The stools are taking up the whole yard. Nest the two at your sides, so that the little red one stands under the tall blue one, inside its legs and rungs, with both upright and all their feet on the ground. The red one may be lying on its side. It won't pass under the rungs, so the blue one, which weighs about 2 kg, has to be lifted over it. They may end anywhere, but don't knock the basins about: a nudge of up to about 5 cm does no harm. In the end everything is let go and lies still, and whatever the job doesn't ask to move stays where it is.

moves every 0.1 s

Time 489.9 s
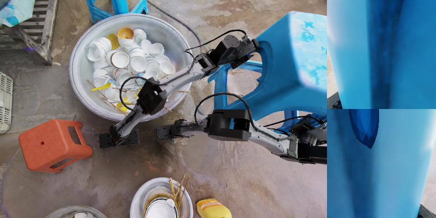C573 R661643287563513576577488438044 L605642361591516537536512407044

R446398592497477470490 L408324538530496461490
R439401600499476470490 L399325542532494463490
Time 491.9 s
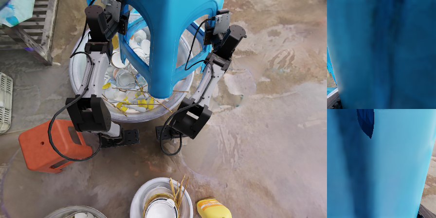C573 R555632390485515598598486517044 L463632396533517593593510465044

R393392478538473488490 L426382418543494509490
R395391476539473490490 L430386418541494512490
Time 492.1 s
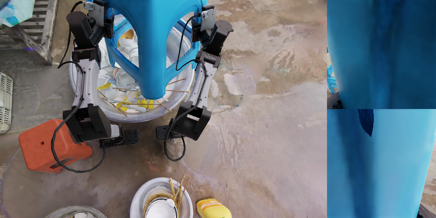C573 R539631393475515596595486527044 L447631389523516596596510475044

R396390474540473493490 L435391419539494515490
R397388474541472496490 L439394422538494518490
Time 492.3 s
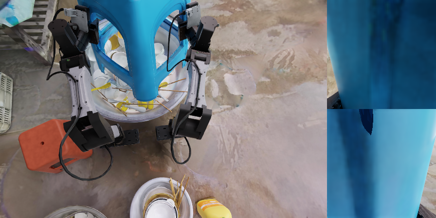C573 R523631394466515593592486536044 L432631382514517598598510484044

R399385475542472499490 L443396426536493521490
R400383478542471502490 L446397430534492523490
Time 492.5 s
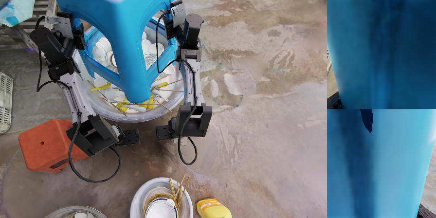C573 R508631395457515589589487544044 L418631374505516599599510494044

R400381480542471505490 L448400434532492525490
R401379478542471508490 L450403437530492527490
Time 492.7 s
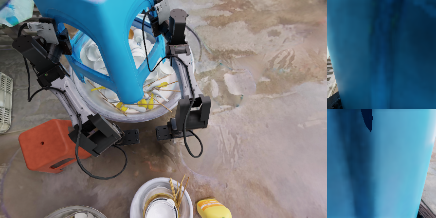C573 R491631397448514584583487554044 L404631366493516598599511505044

R405377474541472510490 L453404438528493529490
R409375471541473513490 L456407442525494530490
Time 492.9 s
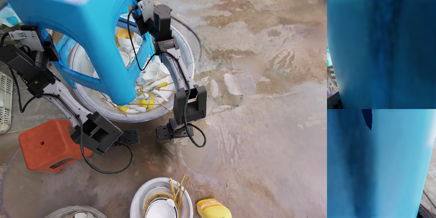C573 R473632398439515578577487563044 L390631358482516597598511517044

R412374467540474515490 L458409445522496531490
R415372464539475518490 L459409448520497532490
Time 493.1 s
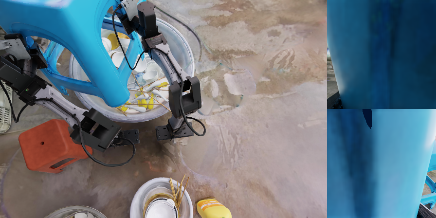C573 R457633398431516571570487570044 L378632350472517595596510526044

R418368458538475521490 L461407445518498534490
R421363453538475523490 L463406442516498535490
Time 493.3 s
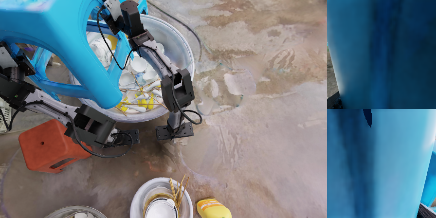C573 R440634396425516565563487576044 L366634341464517592593510535044

R426360445537476526490 L467406437514498535490
R430360440535476527490 L470408435511498535490
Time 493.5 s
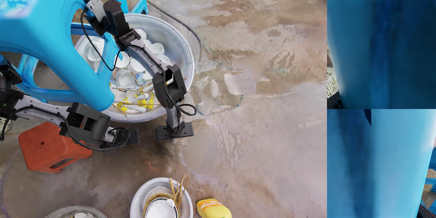C573 R424634392420515558556487581044 L355633330456516588590510543044

R436360434533476529490 L475412431508499535490
R441361430531476530490 L479415429505499534490
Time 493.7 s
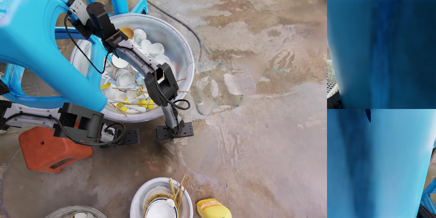C573 R409634385415514551549487586044 L346633318449515584586511550044

R448361424530476531490 L485419426503499533490
R455361421528476532490 L490422425501499532490
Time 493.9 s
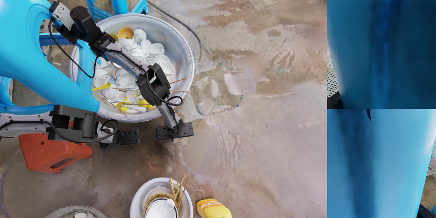C573 R395634377411513544542486590044 L338633304441514580581511558044

R464361417527476533490 L498426423499499531490
R471361415525476535490 L503428423496500531490
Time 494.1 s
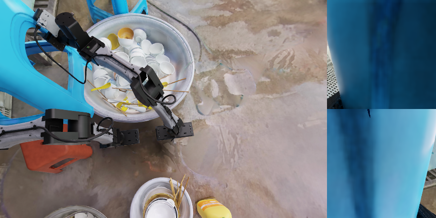C573 R384634367408512536534486593044 L332633290435513575576511564043

R479361412524476536490 L511431422495500529490
R485360411523476537490 L515433423493500528490
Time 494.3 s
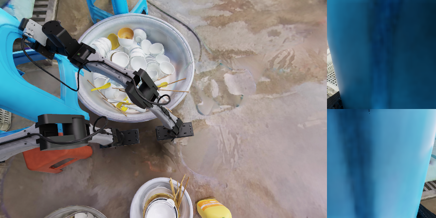C573 R374634355405512529527486595044 L329633274429512569570511570043

R493361410521476538490 L522435423491500527490
R499361410519477538490 L526437425490501526490
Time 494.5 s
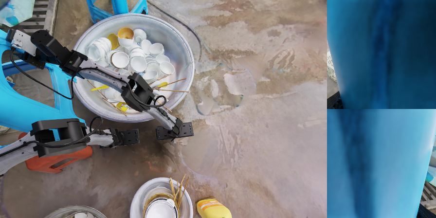C573 R367635343403511521519486597044 L328634258423512563564512576043

R507362414518477539490 L531440430489501524490
R511363417516478539490 L533441435487501523490
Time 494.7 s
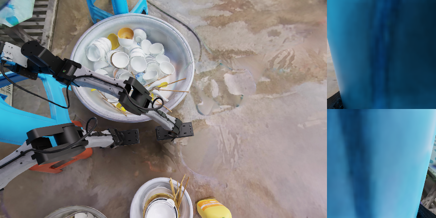C573 R362635330402511514512486598044 L329634243419511557558512581043

R518364430515480539490 L534442450487503522490
R523364441514481540490 L532442463486505522490
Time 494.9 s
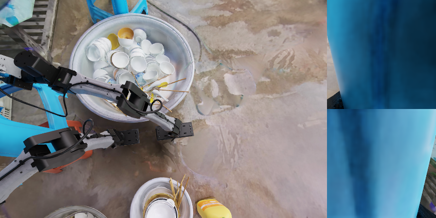C573 R358637319401511508506487599044 L331635230415511551552512584042

R528363459514484540490 L529442483486508521490
R531361471513486541490 L526440497485510521490
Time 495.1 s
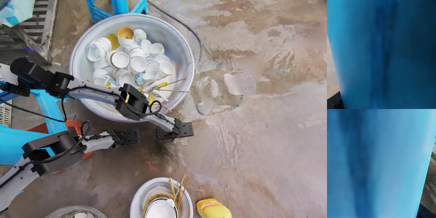C573 R357638314401512504503487599044 L333636224413511548549512586042

R534360482513488541490 L523439510485513521490
R536358488513489541490 L522437516485514521490
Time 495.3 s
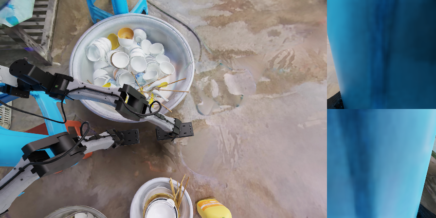C573 R356638312401512504502487599044 L333636223413511547549512587042

R536358489513489542490 L522437518485514521490
R536358490513489542490 L522437518485514521490
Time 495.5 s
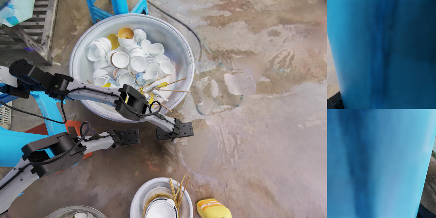C573 R356638312401512504502487599044 L333636223413511547549512587042

R536358490513489542490 L522437518485514521490
R536358489513489542490 L522437518485514521490
R536358490513489542490 L522437518485514521490
R536358490513489541490 L522437518485514521490
R538355489514489545490 L523437517483514523490
R540352488515488548490 L523438517482513525490
R540361486516488550490 L524448514481513527490
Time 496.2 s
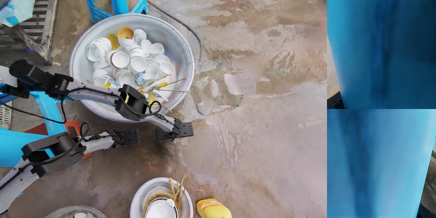C573 R356638312401511504502487599044 L333636223413510547548513587042

R540370485517488551490 L525459512480512528490
R539388485517488550490 L526482510481512526490
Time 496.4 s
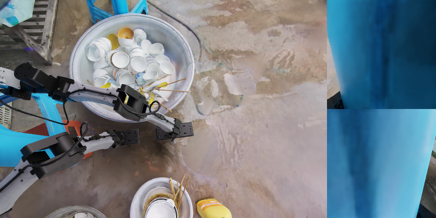C573 R356643312400509503502488599044 L333639222412508547547515587042

R539398486518488548490 L527495509481512524490
R536405488517489547490 L524501509481512524490
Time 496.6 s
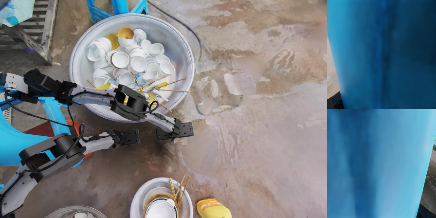C573 R356652311400508502501487599044 L334649221412508546547514587042

R533408490517489547490 L521503509481513524490
R529411491516489547490 L518502509481513524490
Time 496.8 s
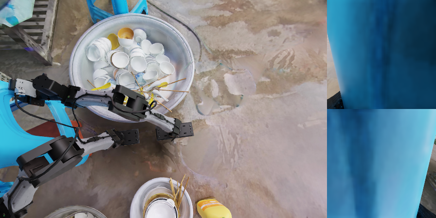C573 R357661311400509503501485599044 L334660221412508546547512587042

R524416492515489547490 L516502508479513524490
R521420493514488547490 L515502507479512525490
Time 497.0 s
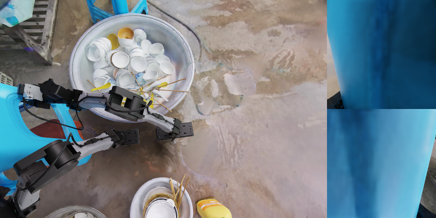C573 R357670311400509503501485599044 L334670221412508547547511587042

R519422494514488546490 L515502507479512525490
R516425495513488545490 L514503506479512524490
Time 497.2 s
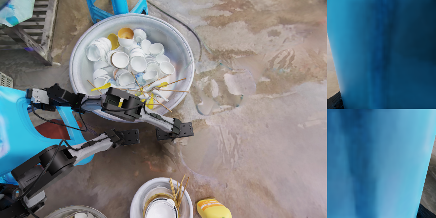C573 R356681311400509503501484599044 L334681221412507546547511588042

R514427496513488544490 L513503505480512523490
R512422497512488544490 L513497505480512523490
